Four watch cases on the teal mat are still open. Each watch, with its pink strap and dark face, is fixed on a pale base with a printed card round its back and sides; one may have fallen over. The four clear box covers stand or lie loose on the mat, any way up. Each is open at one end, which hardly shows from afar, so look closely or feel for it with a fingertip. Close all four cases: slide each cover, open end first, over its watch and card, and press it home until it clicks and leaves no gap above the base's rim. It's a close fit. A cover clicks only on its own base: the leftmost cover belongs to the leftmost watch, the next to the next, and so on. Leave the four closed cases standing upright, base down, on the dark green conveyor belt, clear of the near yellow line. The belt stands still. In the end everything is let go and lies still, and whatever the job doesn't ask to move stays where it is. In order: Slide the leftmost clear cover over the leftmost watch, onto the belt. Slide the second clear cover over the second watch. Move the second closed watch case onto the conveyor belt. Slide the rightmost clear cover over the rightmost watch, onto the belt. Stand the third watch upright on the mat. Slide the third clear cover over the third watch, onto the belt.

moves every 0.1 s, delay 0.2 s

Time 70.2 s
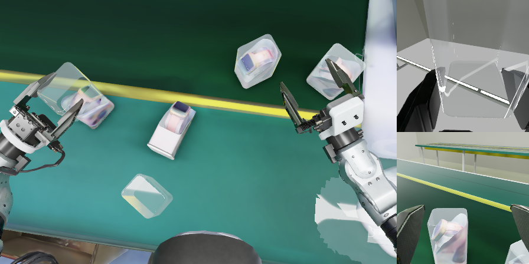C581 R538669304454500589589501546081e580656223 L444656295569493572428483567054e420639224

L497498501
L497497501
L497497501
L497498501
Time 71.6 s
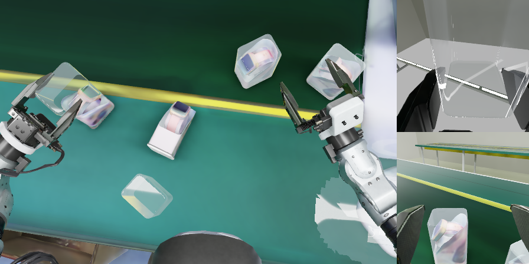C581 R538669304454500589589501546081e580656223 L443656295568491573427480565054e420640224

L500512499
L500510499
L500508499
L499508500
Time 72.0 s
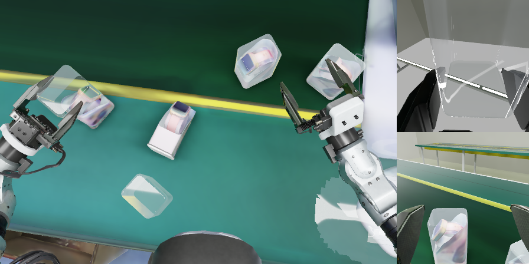C581 R538669304454500589589501546081e580656223 L443658295568490573427479565054e420642224

L499509500
L499509500
L497506501
L495504503
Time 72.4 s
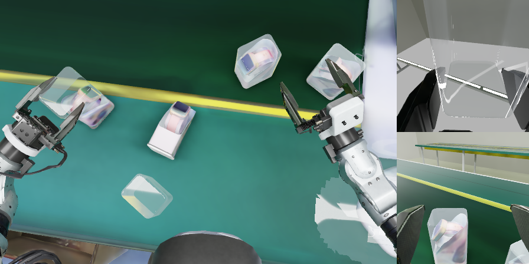C581 R538669304454500589589501546081e580656223 L443660295568491573427479565054e420643224

L494503504
L494502505
L492500507498499496490
L490500508495499493490
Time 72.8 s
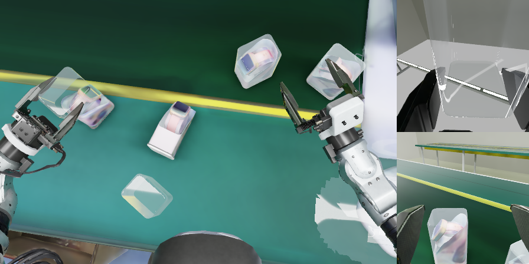C581 R538669304454500589589501546081e580656223 L442662295568492573428479566054e420645225

L490500508493499491490
L492500507495499492490
L494502506495499493490
L495504507496500493490
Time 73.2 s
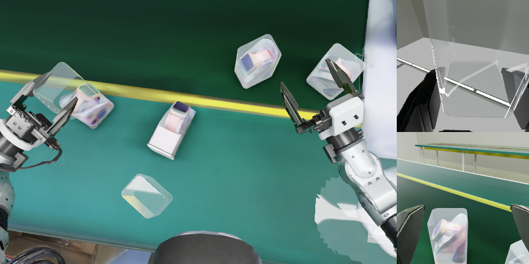C581 R538669304454500589589501546081e580656223 L439662297567492574426487566054e420646226

L495505508495500493490
L495506508495500493490
L497507505497499495490
L500509503498499497490
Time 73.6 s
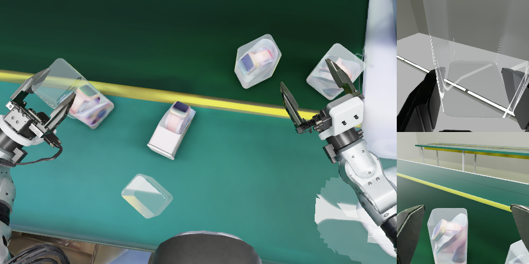C581 R538669304454500589589501546081e580656223 L438664300567491574425496566054e420648227

L503509501
L503510501
L503512500
L502513500
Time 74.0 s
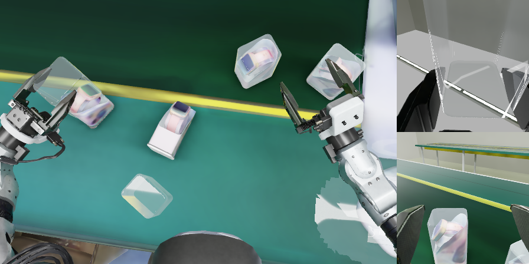C581 R538669304454500589589501546081e580656223 L438666301566490575425500566054e421650228

L501514500
L501514500
L501514499
L501513499
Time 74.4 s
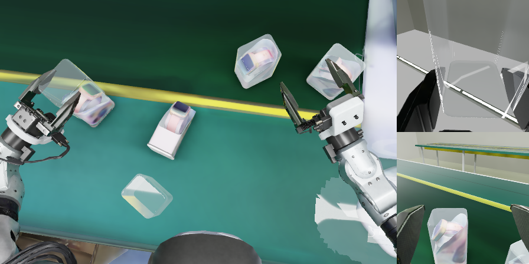C581 R538669304454500589589501546081e580656223 L438669301565490575424500565054e421653228

L502513499
L502511499
L502510499
L502510499
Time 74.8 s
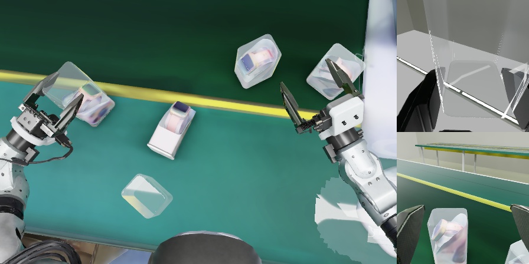C581 R538669304454500589589501546081e580656223 L438673301565490576424500565054e422656229

L501510500
L502510500
L502509500
L502506500
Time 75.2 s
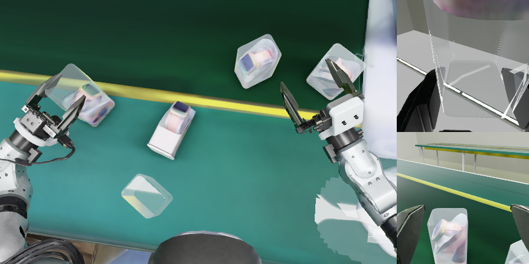C581 R539669304454500589589501546081e580656223 L439675301565490576424500565054e422658229

L502505500
L502504500
L503505500
L503505500
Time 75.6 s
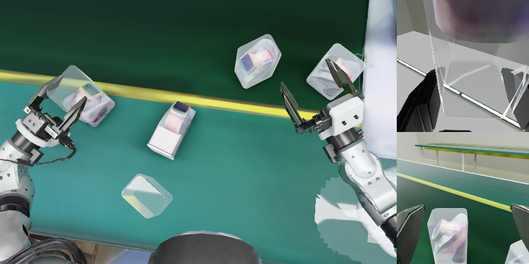C581 R539669304454500589589501546081e580656223 L438677301564491576424500565054e423660230

L503506500
L503505500
L503505501
L503505501
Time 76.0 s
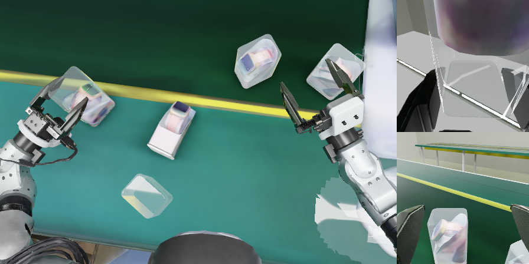C581 R539669304454500589589501546081e580656223 L439679301564491576424500565054e423661230

L503506500
L503506500
L503505500
L502503500
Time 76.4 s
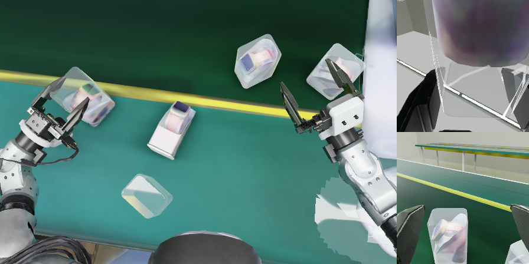C581 R539669304454500589589501546081e580656223 L439680301564491576424500565054e424662231

L502501500
L503501500
L503501500
L503501500
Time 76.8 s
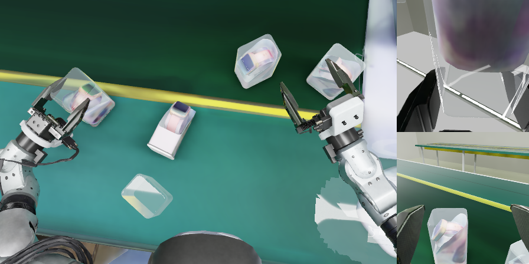C581 R539669304454500589589501546081e580656223 L439681301565491576424500565054e424663231

L503501500
L502501500
hold
hold
hold
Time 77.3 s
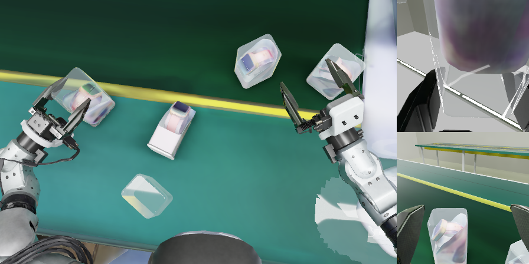C581 R539669304454500589589501546081e580656223 L439681301565491575424500565054e424663231

hold
L500506500
L499512500500500499490
L498512500
L496511500
L496509500
L497512499
